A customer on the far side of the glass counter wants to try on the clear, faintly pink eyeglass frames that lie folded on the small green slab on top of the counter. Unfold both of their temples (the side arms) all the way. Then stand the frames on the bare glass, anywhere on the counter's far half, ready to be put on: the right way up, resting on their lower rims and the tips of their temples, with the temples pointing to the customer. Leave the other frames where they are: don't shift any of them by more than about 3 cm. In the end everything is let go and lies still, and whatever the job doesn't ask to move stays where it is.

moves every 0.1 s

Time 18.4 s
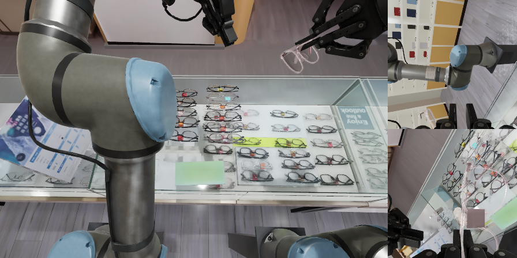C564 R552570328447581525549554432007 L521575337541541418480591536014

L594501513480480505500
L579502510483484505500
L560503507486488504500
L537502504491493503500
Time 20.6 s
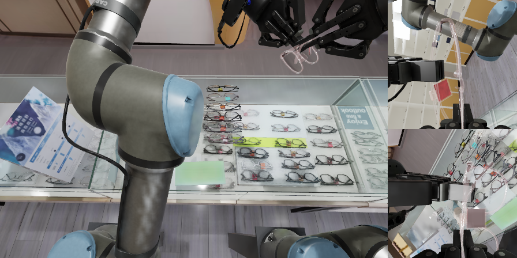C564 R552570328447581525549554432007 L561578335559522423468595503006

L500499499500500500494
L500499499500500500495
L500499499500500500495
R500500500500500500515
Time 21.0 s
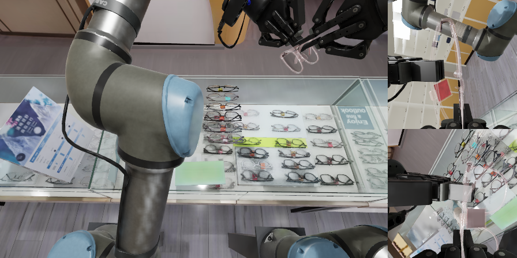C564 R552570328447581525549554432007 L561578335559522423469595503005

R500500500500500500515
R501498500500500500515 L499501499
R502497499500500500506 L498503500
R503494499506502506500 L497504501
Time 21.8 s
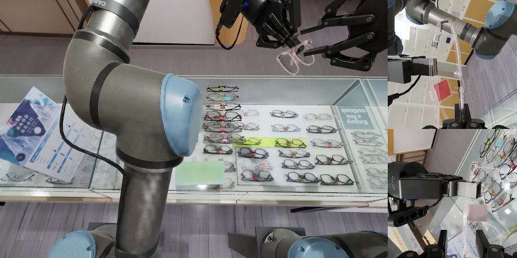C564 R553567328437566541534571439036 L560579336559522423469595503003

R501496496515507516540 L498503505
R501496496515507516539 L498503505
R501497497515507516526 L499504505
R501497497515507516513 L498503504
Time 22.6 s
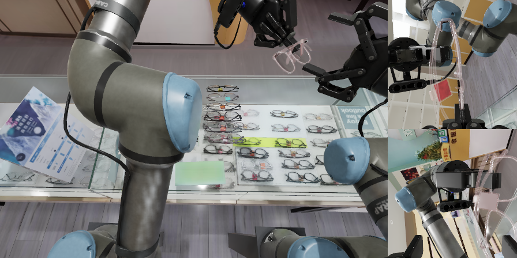C564 R554564325431516570492595471088 L559581338559522423469595503003

R500499499515506516500 L499502504
R501499499512505513500 L499502503
R500499498509504510500 L499502503
R500500498504502505500 L499501503
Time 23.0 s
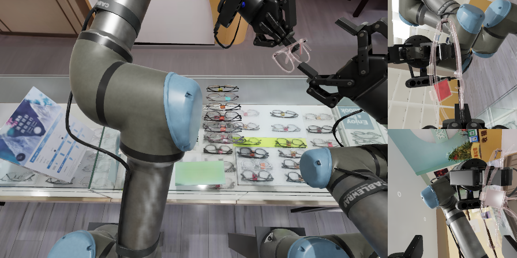C564 R554563325435491576473596489088 L559581339559522423469595503003

R499501498 L499501504
R500501498 L500501504
R499501498 L500501504
R499501498 L500500503
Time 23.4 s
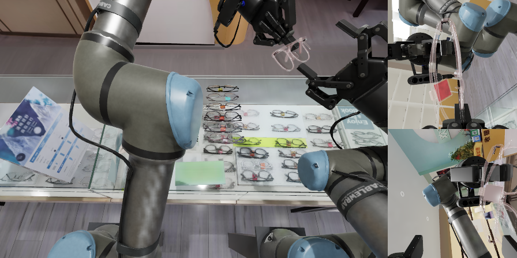C564 R554564324436490576473596490088 L559581340559522423469595503003

R499501498 L500500503
R499501498 L500500503
R499502498 L500500503
R499502499 L500500502
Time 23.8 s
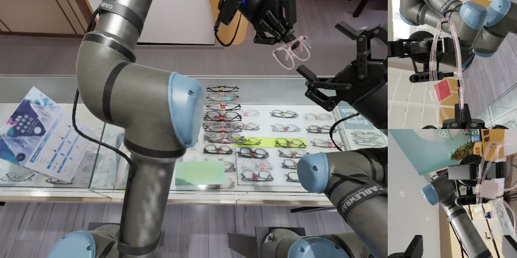C564 R554564323436490576473596490088 L559581341559522423469595503003

hold
hold
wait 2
R496500504499500499500 L503501497
R492499508497500497500 L507501493
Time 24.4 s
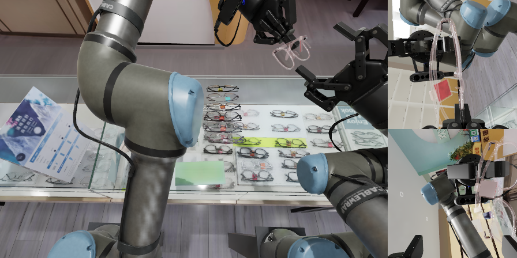C564 R554564323435490576473596489088 L559581341559522423469595503003

R490497511497500498500 L510503489
R491495511 L511502487
R495496507 L506502491
R498496503 L502500495
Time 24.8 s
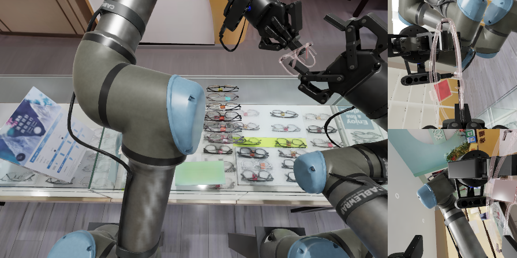C564 R551563327435493576474596487088 L563583337559522423468595503003

R503493500 L497504499
R506488499 L494509500
R509485501 L491512499
R509486503 L491512497
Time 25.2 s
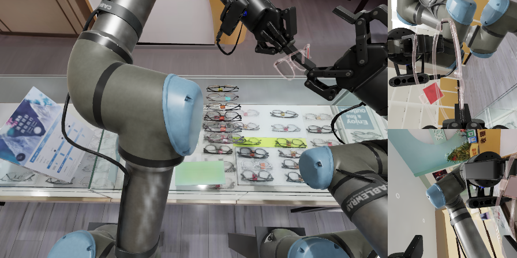C564 R553560327435493576475596487088 L561586337559522423468595503003

R511488505 L489510494
R511489506 L488509493
R512490507 L487507492
R513492508 L488505492
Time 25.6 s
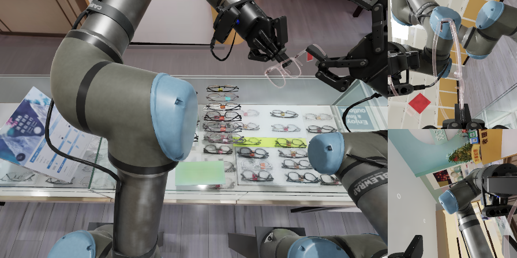C564 R556556329435493576475596487088 L557590335559522423468595503003

R514495508 L487503492
R514496508 L486501492
R513499509 L486499491
R514500510 L486497489
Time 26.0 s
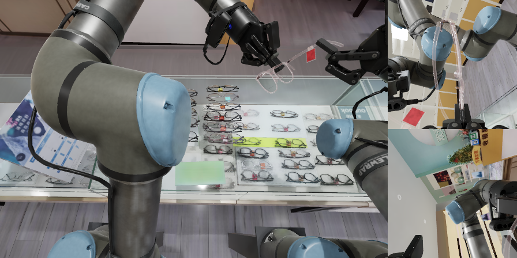C564 R561555332435493576475596487088 L552591332559522423468595503003

R513502510 L487496489
R511501508 L489497491
R508502507 L492497493
R505501504 L496498495
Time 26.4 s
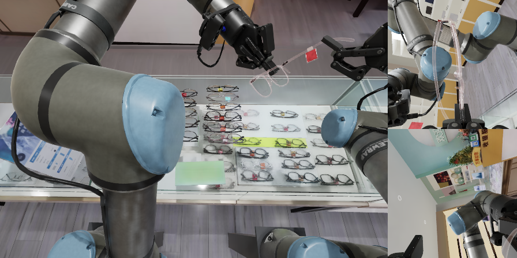C564 R565556335435493576475596487088 L548590329559522423468595503003

R502500502 L498498497
R496500497 L504497503
R492502493 L508496507
R488503489 L512496510
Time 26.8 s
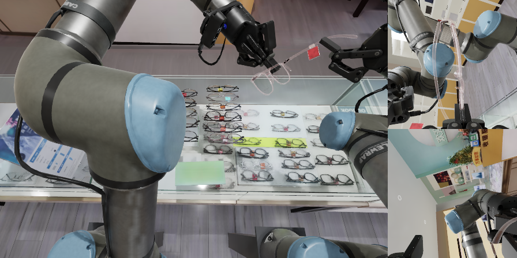C564 R563556334435493576474596487088 L550589331559522423469595503003

R490503490 L511497509
R490504491 L511495508
R490507492 L511493508
R488508492 L513492507
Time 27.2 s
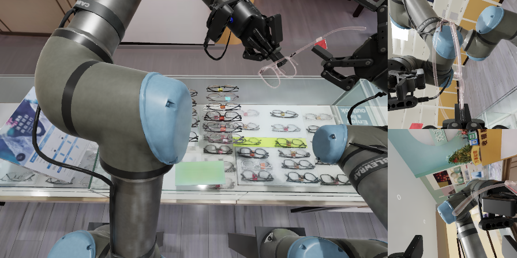C564 R560558330435493576474596487088 L553587334559522423469595503003

R488508492 L513493508
R488508493 L513492506
R488509494 L513491505
R490508495 L511491503
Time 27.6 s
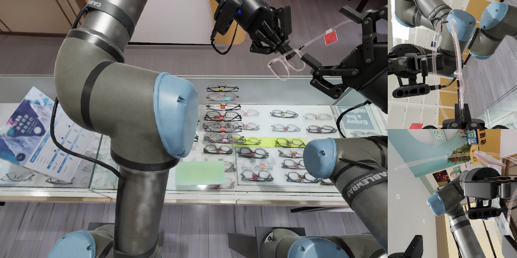C564 R555561328435493576474596487088 L558584336559522423469595503003

R491508499 L510492500
R492508502 L509492497
R492504507 L509496493
R493500508 L508501492
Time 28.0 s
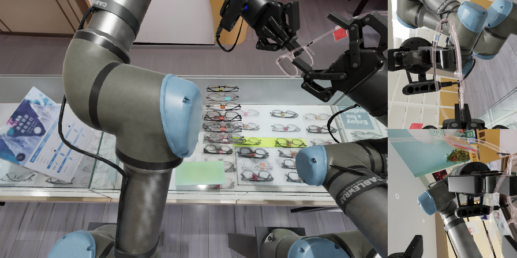C564 R553564328435493576474596487088 L560582336559522423468595503003

R496496506 L505504493
R499497503 L502501496
R504493500 L497504499
R507489499 L494508500
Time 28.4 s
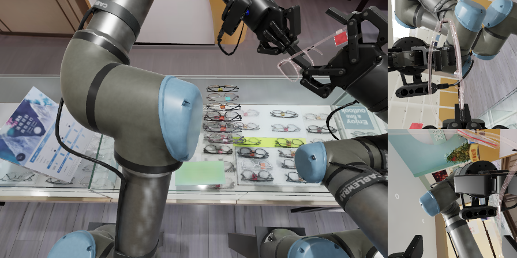C564 R552562330435493576475596487088 L561584334559522423468595503003

R509485499 L491512500
R510485499 L490512500
R509485499 L490512500
R507485496 L493512503
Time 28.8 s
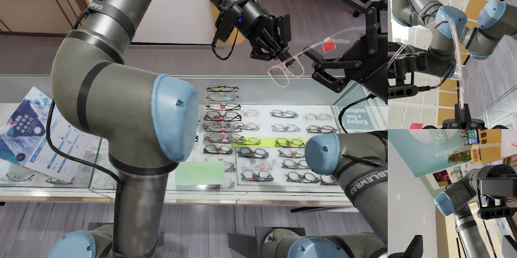C564 R555558330435493576475596487088 L558588335559522423468595503003

R503485494 L496513505
R502487493 L499512506
R498489493 L502511507
R495491492 L505509508
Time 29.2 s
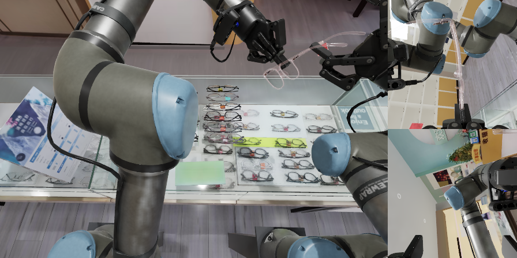C564 R556553327435493576474596487088 L558593337559522423468595503003

R494493493 L506506508
R495496495 L506503505
R498499498 L504501502
R498499498 L502501501
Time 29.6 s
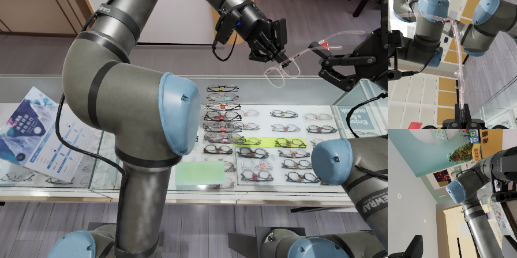C564 R554552326436493576474596487088 L559593339559523423468595504003

R504502498 L496498501
R509505497 L491495502
R509504498 L491495502
R507505496 L493494503
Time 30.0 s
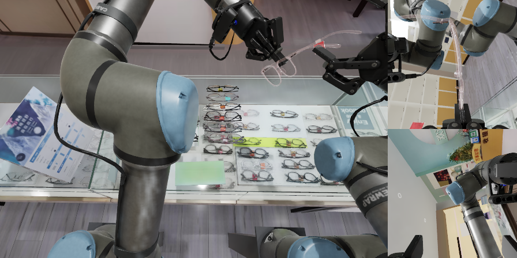C564 R557553325435493576475596487088 L557593339559522423468595503003

R506504494 L494493505
R508506492 L493493508
R507505492 L493495508
R505504495 L496497505
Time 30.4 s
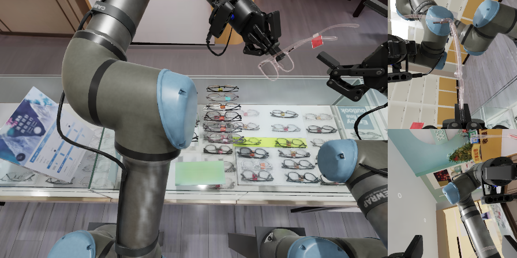C564 R559555322435493576475596487088 L555590342559522423468595503003

R505502497 L500499504499493505497
R505500497 L505501504498487510497
R506499497 L506500505498482514497
R506499497 L506498504498482514497
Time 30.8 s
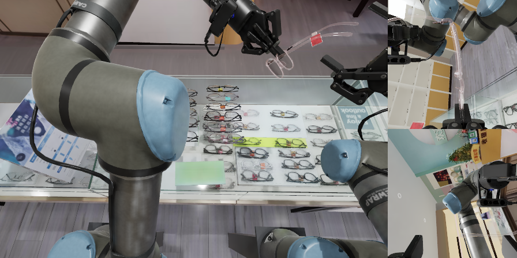C564 R561555321435493576475596487088 L556591344567529432457590496003

R506499497 L505498504498481514497
R505499497 L504499503497481514497
R504499498 L504499503498482514497
R504499498 L503499502498482514497
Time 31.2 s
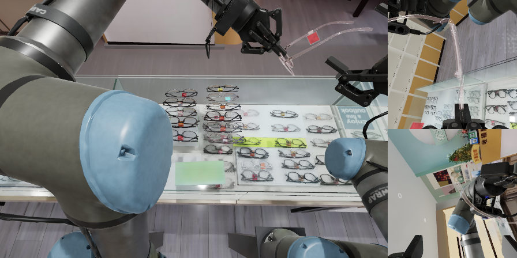C564 R562555320435493576475596487088 L557591345575540448444581482003

R504499498 L504498502498482514497
R504499498 L504499501497482514497
R503499499 L504500501497482514497
R503499499 L503500501498482514497
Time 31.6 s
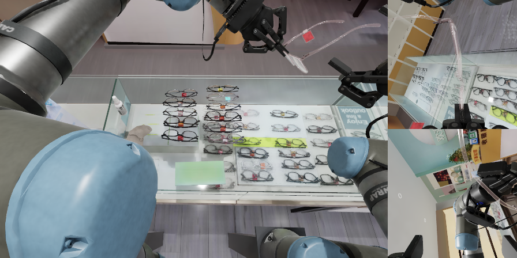C564 R563555319435493576475596487088 L559591347577552464437569466003

R503499499 L502500500498482514497
R503499499 L502499501498482514497
R502499499 L502500500498482514497
R502499499 L502500501498482514497
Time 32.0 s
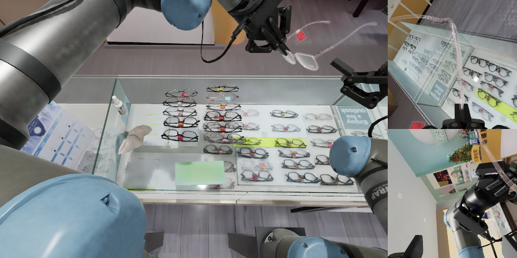C564 R564555319435493576475596487088 L559592347573565480435557449003

R503499499 L502500500498482514497
R503499499 L502500501497482514497
R503499499 L502500500497482514497
R502499499 L502499501498482514497
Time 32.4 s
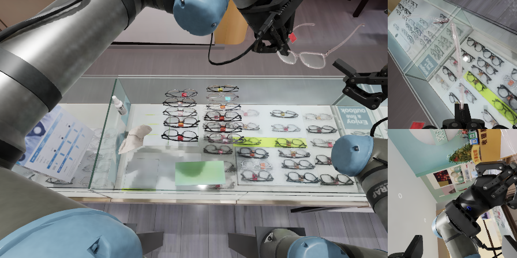C564 R565555319435493576475596487088 L560593348563577493440543433003

R503499499 L502498501499482514497
R502499499 L502497501499482514498
R503499499 L502498501498482514497
R502499498 L502500501497482514497
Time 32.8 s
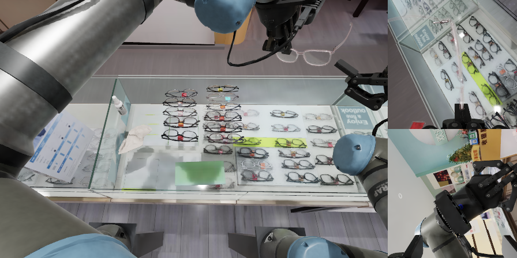C564 R566555318435493576475596487088 L560592349548587504450532419003

R502499499 L501500500498489509498
L501500500499495504498
hold
hold
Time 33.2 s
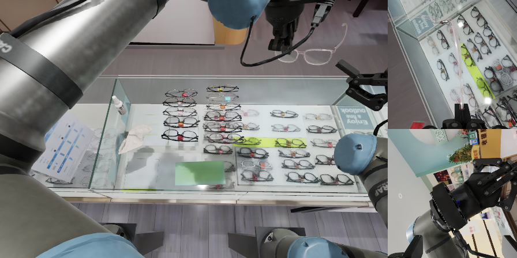C564 R566555318435493576474596487088 L560592349543590507454528416003

hold
hold
L502508502500499501498
L507531508498494505498
L514564517496488510498
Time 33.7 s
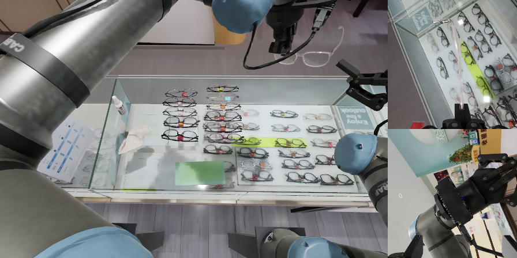C564 R566555318435493576474596487088 L561595350541591507455527415003

L520596521495482515497
L523616521496479517498
L522625515498477518498
L519624509500477518498
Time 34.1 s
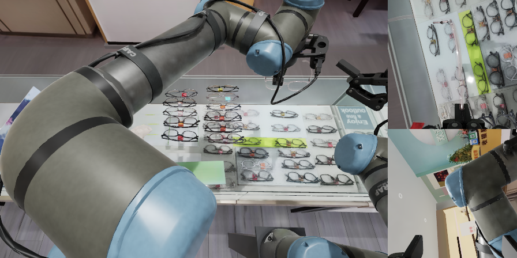C564 R566555318435493576474596487088 L569633357520597510474515405003

L514612503502479516498
L509591499503483513498
L505557498503490508498
L502527497502496504498
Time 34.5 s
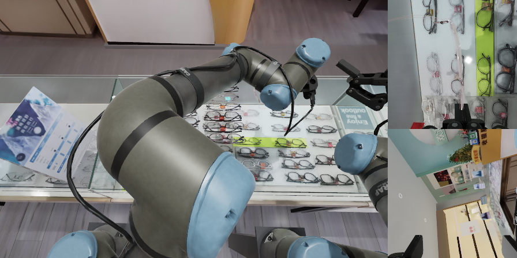C564 R566555318435493576474596487088 L573668358500599516493516402003

L500507499
hold
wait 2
L499504500
L499507499
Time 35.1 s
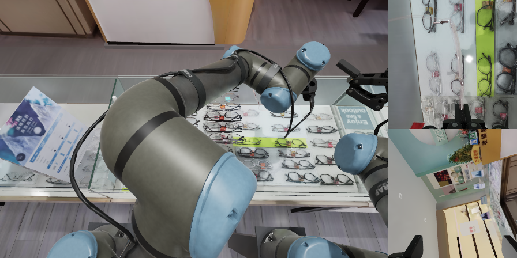C564 R566555318435493576474596487088 L573669358499599517494517402003

L500509500
L500510500
L500510500
L500510500
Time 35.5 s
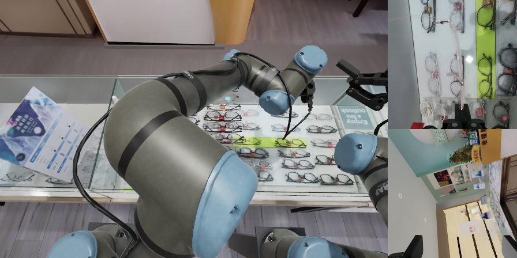C564 R566555318435493576474596487088 L573672358499599517494517402003

L499508500
L499507500
L499504499499500500518
L500503500499500500518
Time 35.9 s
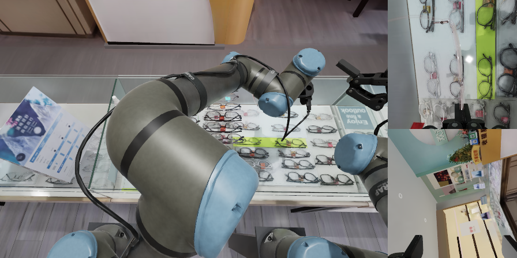C564 R566555318435493576474596487088 L573674357499599516493516402007

L500501500500500500518
L500499501500500500508
L500493500
L500488498
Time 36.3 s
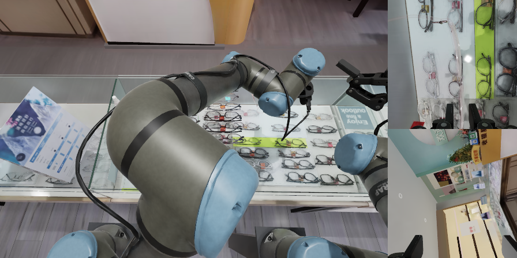C564 R566555318435493576474596487088 L573673357499599516493516401020

L500482498
L501482498
L501481498
L502482497
